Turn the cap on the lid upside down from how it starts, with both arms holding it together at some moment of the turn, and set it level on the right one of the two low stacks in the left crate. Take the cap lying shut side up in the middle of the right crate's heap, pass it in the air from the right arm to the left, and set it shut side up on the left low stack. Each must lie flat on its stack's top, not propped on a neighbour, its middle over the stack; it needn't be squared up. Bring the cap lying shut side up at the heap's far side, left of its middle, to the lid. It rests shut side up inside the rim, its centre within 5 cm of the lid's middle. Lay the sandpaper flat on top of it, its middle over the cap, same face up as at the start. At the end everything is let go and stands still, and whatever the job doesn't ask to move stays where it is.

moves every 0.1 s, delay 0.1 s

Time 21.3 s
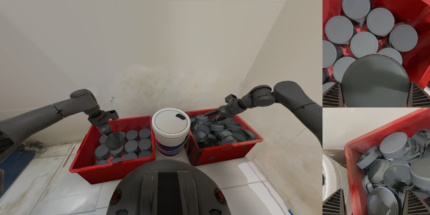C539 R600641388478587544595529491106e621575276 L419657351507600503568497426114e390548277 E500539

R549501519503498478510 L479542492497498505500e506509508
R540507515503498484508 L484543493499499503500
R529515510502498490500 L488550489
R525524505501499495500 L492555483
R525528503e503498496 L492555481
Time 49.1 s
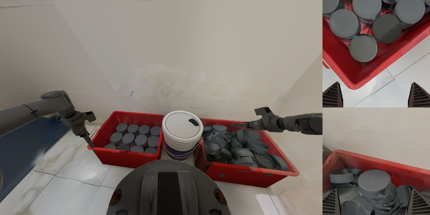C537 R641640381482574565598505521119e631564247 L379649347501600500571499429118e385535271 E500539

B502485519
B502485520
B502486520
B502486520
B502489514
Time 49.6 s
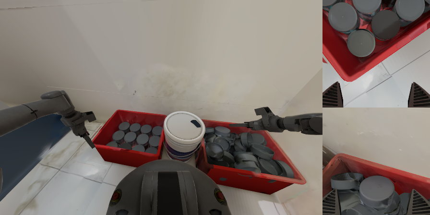C538 R637639378483574565598505519119e626563245 L375648348501600500570499428118e380534272 E500539

B502492508
B501494503
hold
hold
hold
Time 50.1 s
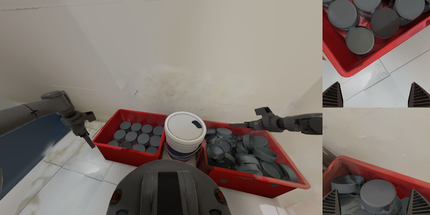C538 R639642374484574565598505518119e625567242 L377651350501600500568499427118e380537274 E500539

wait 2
R500507500
R500513501
R501526501
R502534503e487524507
R501533504e485526508
R498529506
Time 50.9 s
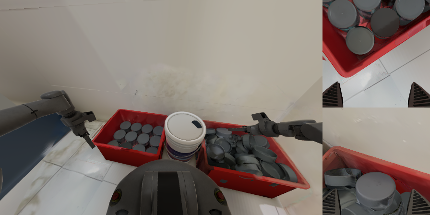C538 R641654374485575564598505518119e622572243 L377651350501600500568499427118e380537274 E500539

R499521505
R499513504
R499505503
R499502501
hold
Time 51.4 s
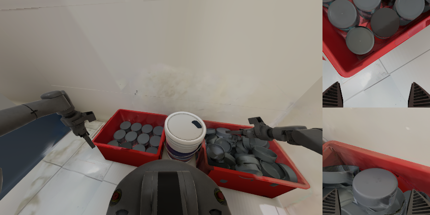C538 R640662375484574565598505517119e619578246 L377651350501600500568499427118e380537274 E500539

hold
R499501500
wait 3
R498508504
R497515508
R496521515500499500500
R496525520
R496518522
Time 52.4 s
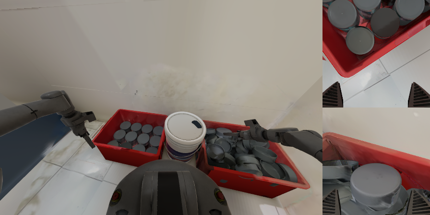C539 R640672377483576563598505520119e617582251 L377651346501600500569499428118e382537270 E500539

R496512520
R496510516
R496510515
R497509513
R498508512
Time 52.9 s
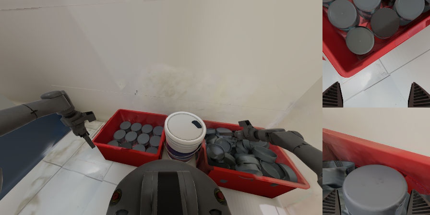C539 R638680384483575564598505520119e610586261 L377651346501600500569499428118e382537270 E500539

R498504508
R499499505
R500499502501500500495
R500500500500500500495
R500500500500500500490
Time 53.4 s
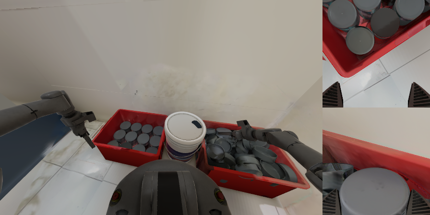C539 R638681386483574565598505520116e608586265 L377651346501600500569499428118e382537270 E500539

R500500499500501500490
R500500500500500500490
R501500500500500500490
R502500500500501500495
R500500500500500500495
